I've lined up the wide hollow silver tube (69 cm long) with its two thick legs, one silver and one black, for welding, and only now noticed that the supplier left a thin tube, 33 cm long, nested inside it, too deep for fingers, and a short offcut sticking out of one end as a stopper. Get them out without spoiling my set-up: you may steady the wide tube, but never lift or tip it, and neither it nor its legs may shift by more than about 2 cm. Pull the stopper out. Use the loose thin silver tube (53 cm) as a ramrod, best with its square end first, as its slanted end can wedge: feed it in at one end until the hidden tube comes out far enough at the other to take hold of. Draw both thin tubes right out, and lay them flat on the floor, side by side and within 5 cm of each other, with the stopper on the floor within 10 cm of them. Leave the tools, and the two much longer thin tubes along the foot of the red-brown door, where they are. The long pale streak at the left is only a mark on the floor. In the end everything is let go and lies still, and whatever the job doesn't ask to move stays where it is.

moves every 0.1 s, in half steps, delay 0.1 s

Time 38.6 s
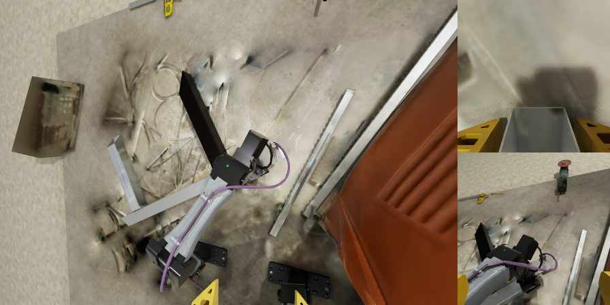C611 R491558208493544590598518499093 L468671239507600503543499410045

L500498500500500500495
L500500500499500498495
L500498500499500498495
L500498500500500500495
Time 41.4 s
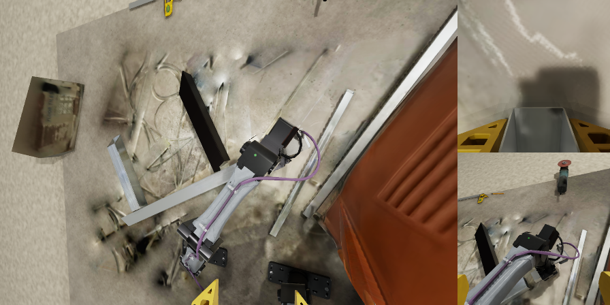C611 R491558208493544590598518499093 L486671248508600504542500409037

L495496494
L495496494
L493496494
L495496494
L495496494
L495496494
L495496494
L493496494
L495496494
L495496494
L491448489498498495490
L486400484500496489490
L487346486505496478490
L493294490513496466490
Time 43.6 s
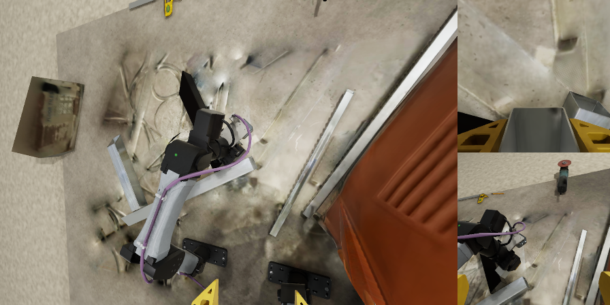C611 R491558208493544590598518499093 L451650254514598511574497433037

L335430528518440496490
L331434523519438498490
L330442506513438501490
L331450490507440501490
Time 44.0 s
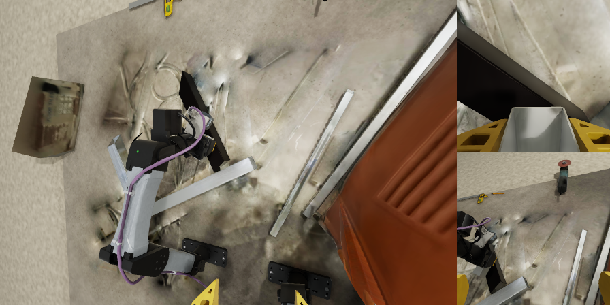C611 R491558208493544590598518499093 L424648257509598515591498460037

L333460489503440503490
L332468487501440502490
L333468480501438502490
L334470476501438502490
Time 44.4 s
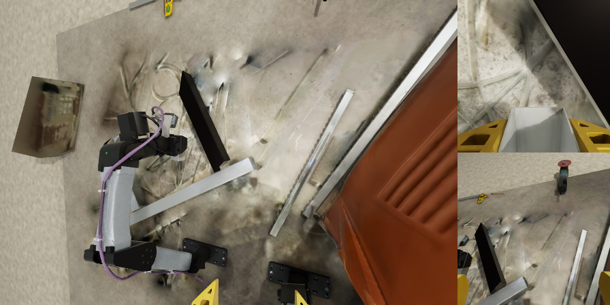C611 R491558208493544590598518499093 L398648256503599515599498490037

L339480469499440503490
L345492462496440502490
L359506460496444500490
L367514463495448498490
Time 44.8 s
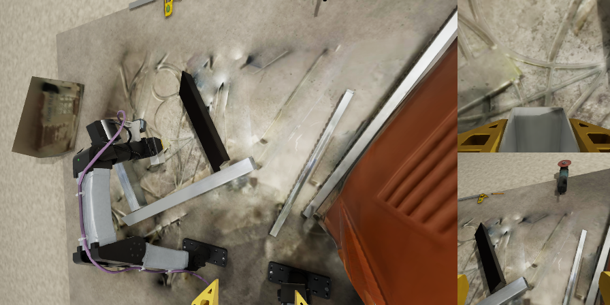C611 R491558208493544590598518499093 L372648251498599514598499521037

L396544474495460498490
L419568486496470500490
L456586495493482499490
L477596502495490498490
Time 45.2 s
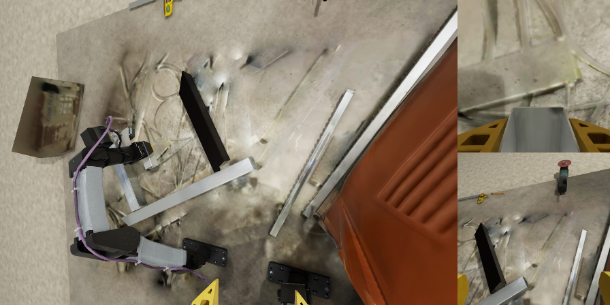C611 R491558208493544590598518499093 L357657246498600507591499540037

L486584504497494499490
L487568506
L486538508503496503490
L485522511504496505490
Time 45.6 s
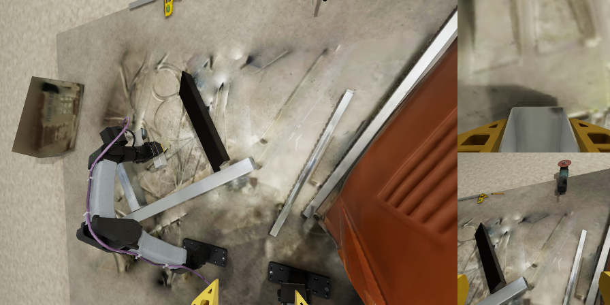C611 R491558208493544590598518499093 L357671245500600503591499542037

L486512508503496503518
L487512506503496503518
L488512503503496503516
L491508500
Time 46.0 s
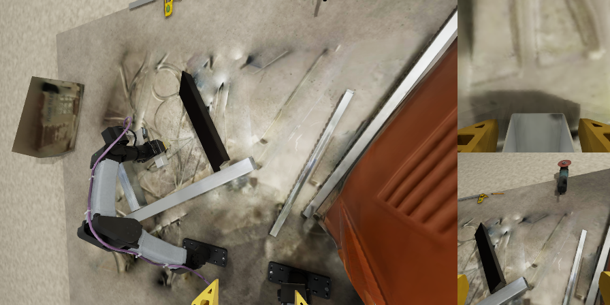C611 R491558208493544590598518499093 L356673246499600505591499542054

L490504498
L490502498
L492502497
L492502497
L494496505
L494490511503500503500
L492490512
L487492510
L487492510
L487492510
L487492510
L487492510
L489492509
L491492509
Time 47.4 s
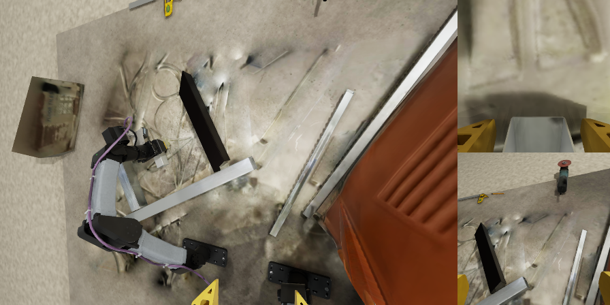C611 R491558208493544590598518499093 L356673246499600505590499543056

L494494507
L495496504
L496498502
hold
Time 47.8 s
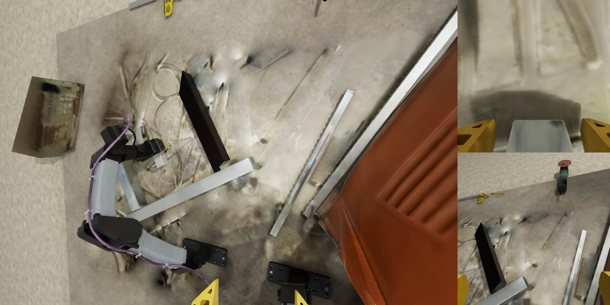C611 R491558208493544590598518499093 L355672247498600507590499543056

hold
L490450507510498507500
L482402513518496512500
L488350512528498514500
L496298511533500516500
L540292517539506518500
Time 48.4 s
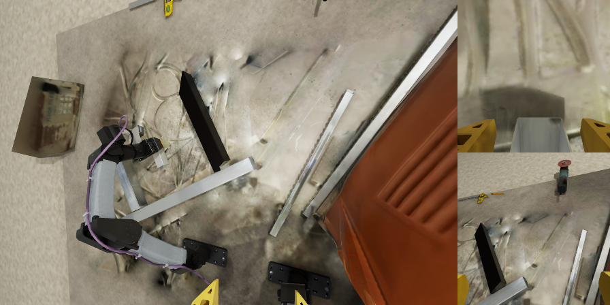C611 R491558208493544590598518499093 L354667249495599511590500543056

L580314528540514517500
L631382529532522512500
L670444532525528506500
L677482533522528505500
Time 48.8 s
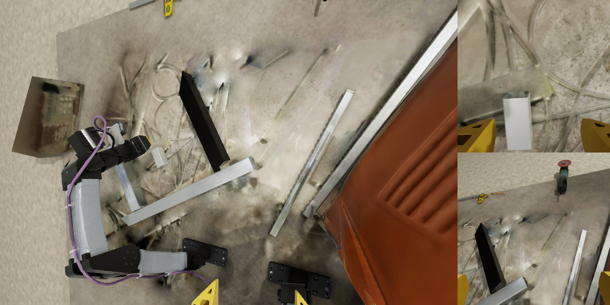C611 R491558208493544590598518499093 L366642253489595529594501535056

L666482533527526506500
L655464534534522507500
L652448535540522506500
L654444530541520504500
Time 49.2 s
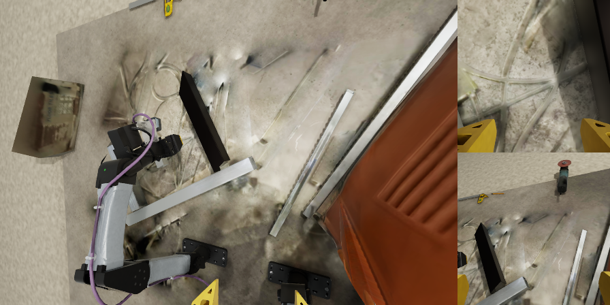C611 R491558208493544590598518499093 L396647256494594534599500517056

L658448526540520502500
L659454519539520500500
L659454512539520498500
L657460509536520497500
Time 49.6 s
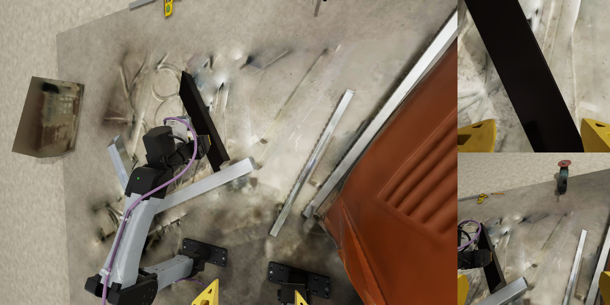C611 R491558208493544590598518499093 L423646259499589545600501501056

L656464507535520495500
L658476500532520494500
L658492495528520494500
L657494485527520492500
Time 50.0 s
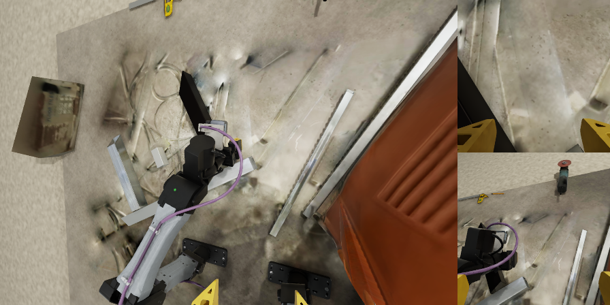C611 R491558208493544590598518499093 L451645257507584554599501485056

L658496480525520493500
L655506468525520493500
L654510462525520491500
L646518450526518490500
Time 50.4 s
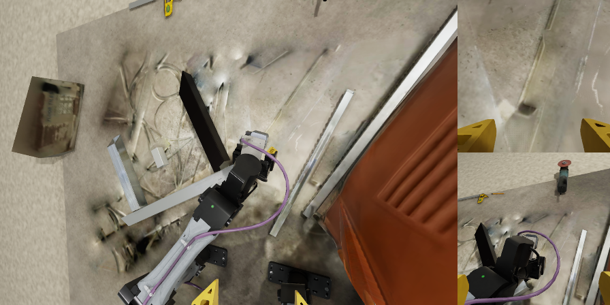C611 R491558208493544590598518499093 L478646251518578560595502469056

L640526442526516489500
L617530443524510489500
L600528449521508488500
L568514470518502487500
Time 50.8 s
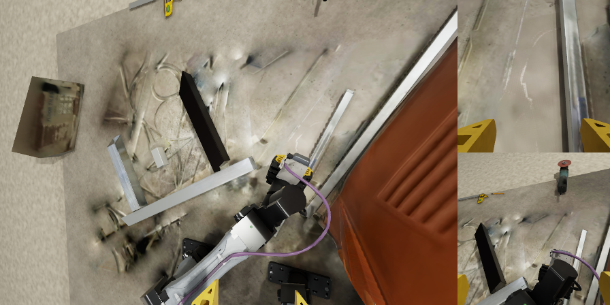C611 R491558208493544590598518499093 L501652239528573563590503457056

L547504483517498488500
L523494498513496490500
L511492504509496491500
L502494504506496493500
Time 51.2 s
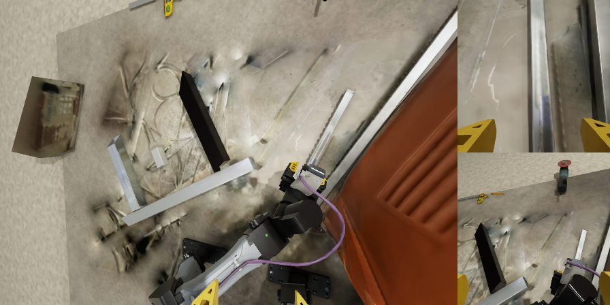C611 R491558208493544590598518499093 L508655236531569566589503455056

L501496502506496495500
L499498503505496496500
L501498502505496496500
L500498500505498496500
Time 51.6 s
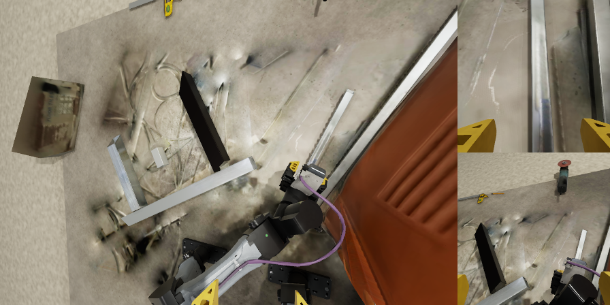C611 R491558208493544590598518499093 L508654236531568566589503455056

L500498500505498496500
L503512501506496493500
L505528502509494491500
L507556501508494492500
L509578500506496495500
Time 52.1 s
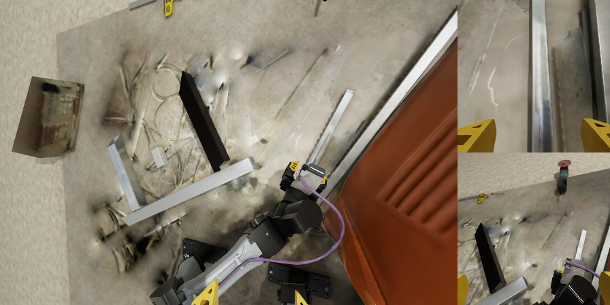C611 R491558208493544590598518499093 L508657236531567568590502456056

L509570500506498493500
L508550503508498492500
L509520505509498490500
L511502506510498489500
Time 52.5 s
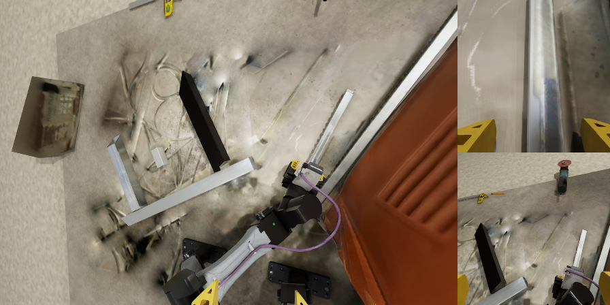C611 R491558208493544590598518499093 L508670236529568567590504457056

L508496503509498490500
L504498500508498492500
L501500497505498496460
L501500497505498496460
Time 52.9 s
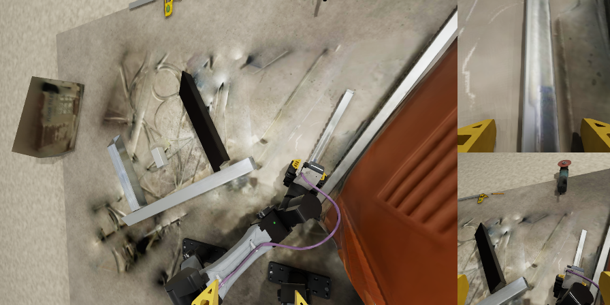C611 R491558208493544590598518499093 L509670237531566568590502457047

L501500497505498496461
L500500496503498497473
L500500496503498497473
L500500496503498497473
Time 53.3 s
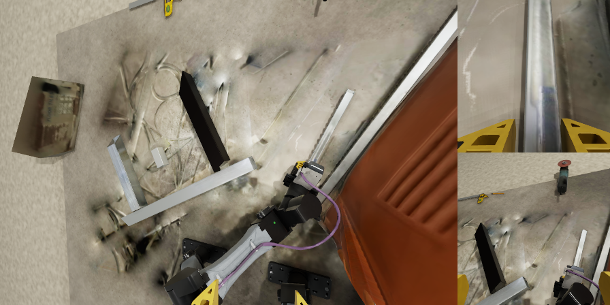C611 R491558208493544590598518499093 L509670237531566569590502457027

L503500497501500497490
L503498497499502498490
L503500497
L503500497
L503500497
L503500497
L503500497
L503500497
L503500497
L503500497
L503500497
L503500497
L503500497
L503500497
hold
L517410510513500485490
L532318523526498469490
L517268528526496471490
L505218535526494471490
L488210551526492471490
L475230562525490473490
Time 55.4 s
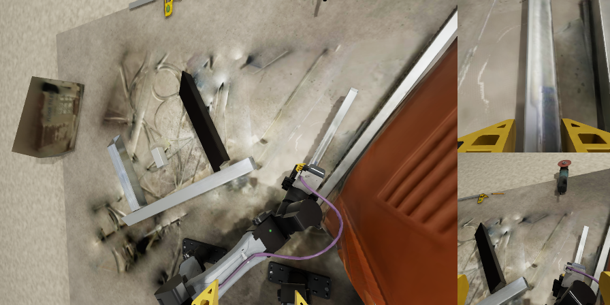C611 R491558208493544590598518499093 L510656236533564569590500456027

L462292556520490480490
L453350547515488489490
L467390530513492494490
L482398519514496492490
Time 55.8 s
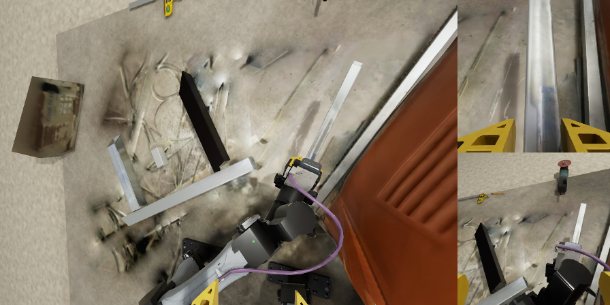C611 R491558208493544590598518499093 L506637243533560573592497460027

L490444513507498497490
L492494512500498504490
L493488514
L497480517
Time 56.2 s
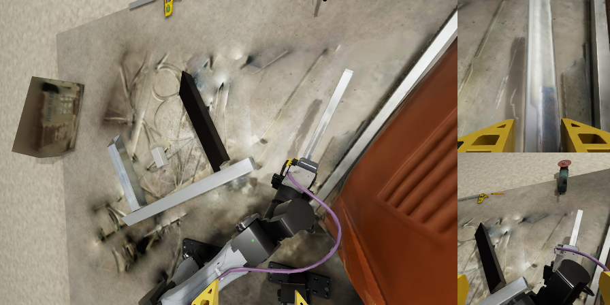C611 R491558208493544590598518499093 L504641241530565570592500460027

L498468521507496497490
L499454522511496495490
L502450523512496492490
L502450523512496492490
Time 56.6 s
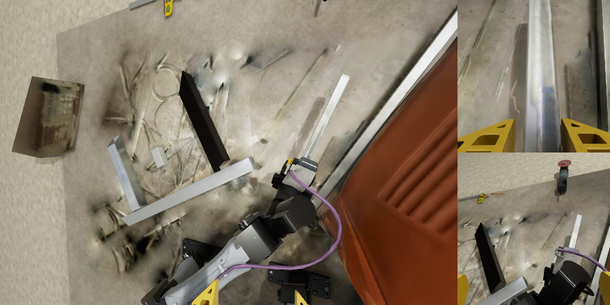C611 R491558208493544590598518499093 L504644240529568568592501460027

L502450523512496492490
L502450523512496492490
L502450523512496492490
L502450523512496492490
L502452523512496492490
L501454522510496493490
L498464516509498496490
L499472512507498497490
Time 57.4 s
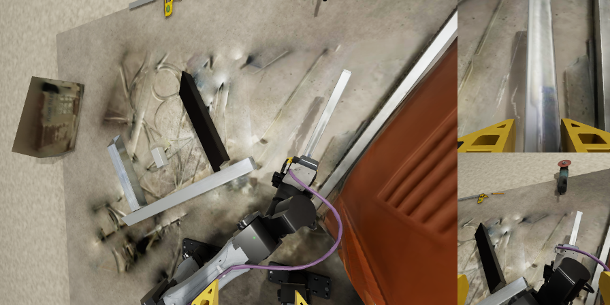C611 R491558208493544590598518499093 L504641242529566569592500461027

L498476510507498497490
L498474510507498497490
L498474510507498497490
L498474510507498497490
L498474510507498497490
L498474510507498497490
L499476507507498497490
L499476507507498497490
L501476506507498497490
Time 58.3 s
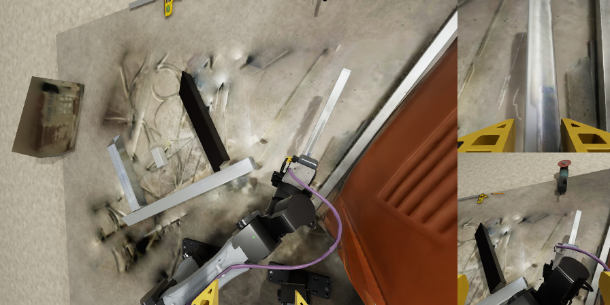C611 R491558208493544590598518499093 L504641243529566569592501461027

L501476506505498498490
L501478506505498498490
L502478505505498498490
L500480504
L499484503
L499484503
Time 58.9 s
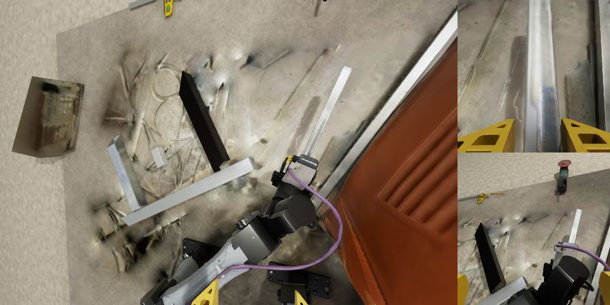C611 R491558208493544590598518499093 L504640243529565570592501461027

L499484503
L499484503
L499484503
L499484503
L501486502
L501486502
L500488500
L502490499
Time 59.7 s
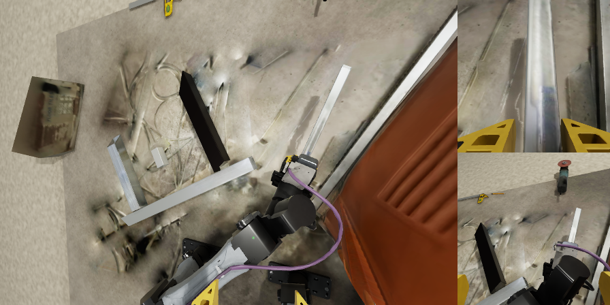C611 R491558208493544590598518499093 L504640243529565571592501462027

L502490499
L501490497
L501490497
L473480508502496499490
L446470517500492500490
L403468548502478499490
L368470572504468498490
L347482579502462499490
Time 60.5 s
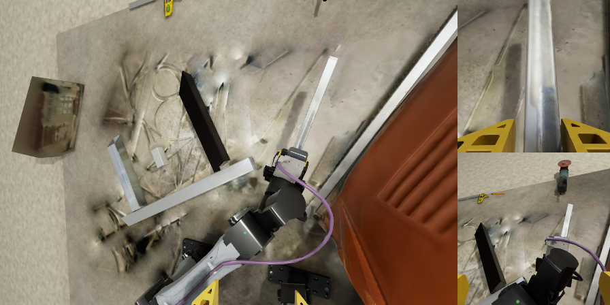C611 R491558208493544590598518499093 L496636249524563574595501468027

L341496575500460500490
L342504564500462500490
L346506553500464500490
L344506543501464497490
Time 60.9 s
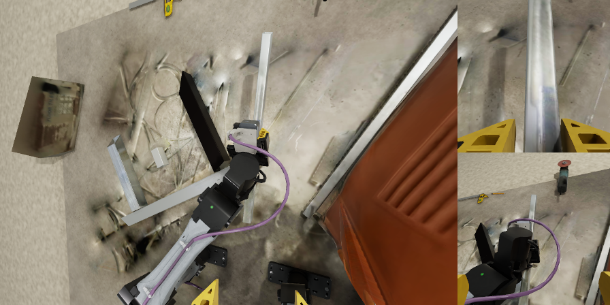C611 R491558208493544590598518499093 L470633265507561579600501491027

L342504538501464497490
L339502528501464497490
L339502521501464497490
L338502511501466497490
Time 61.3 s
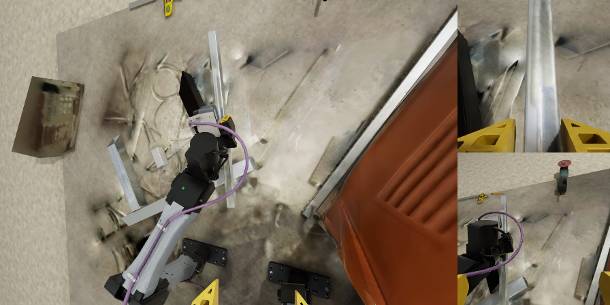C611 R491558208493544590598518499093 L443634274490561578599501512027

L340504504501466497490
L340506495501468497490
L342506489501468497490
L345508481499470498490
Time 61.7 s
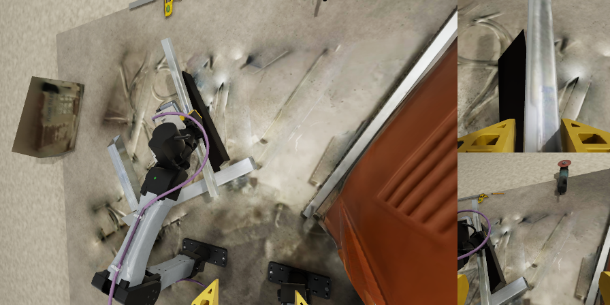C611 R491558208493544590598518499093 L415634277474561575594501533027

L349506475499470498490
L350510468499470498490
L350512464499470498490
L351518459498470496490
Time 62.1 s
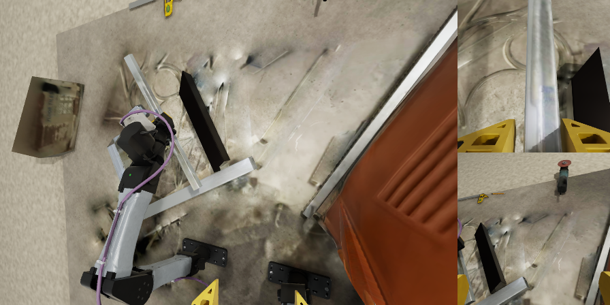C611 R491558208493544590598518499093 L387634275459561568586501552027

L352522457498470496490
L354526451498470496490
L357530450497472497490
L360530442496472495490
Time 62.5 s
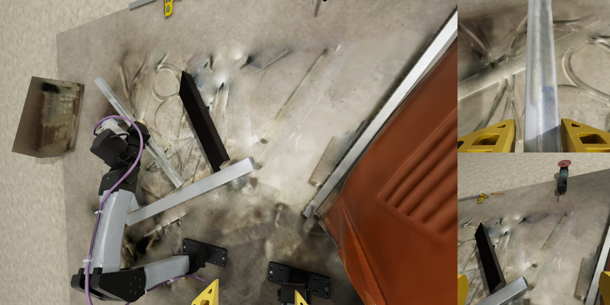C611 R491558208493544590598518499093 L359633267445561557573501569027

L362532437496472495490
L366534430495472494490
L370538424495472494490
L377544415493472490490
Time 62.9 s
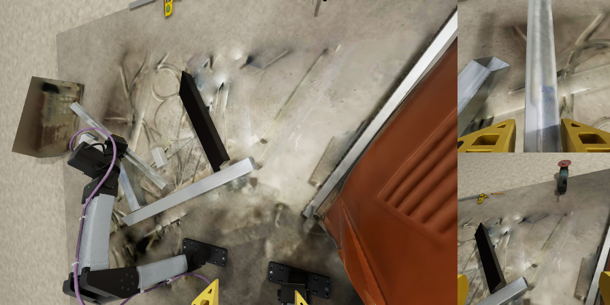C611 R491558208493544590598518499093 L334632253434560545557501582027

L382548408492472488490
L390550400492472488490
L396550393492472488490
L408554386494472487490
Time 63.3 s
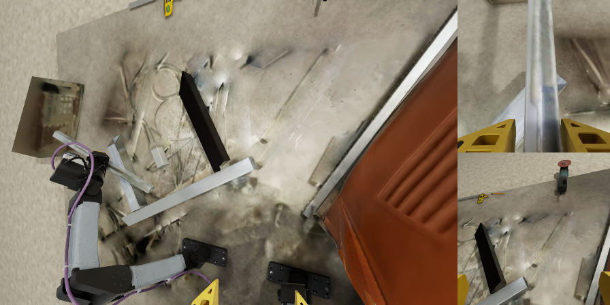C611 R491558208493544590598518499093 L312632236426560530538501592027

L411554380494470487490
L415552378494472487490
L414552376496472486490
L414552376496472486490
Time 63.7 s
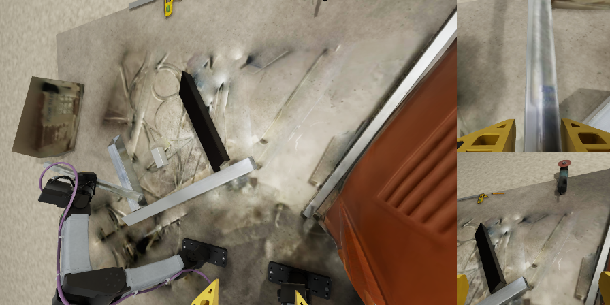C611 R491558208493544590598518499093 L295633213421560514519502598027

L414552376498472486490
L417552377498472486490
L417554377498472486490
L418556375499470487490
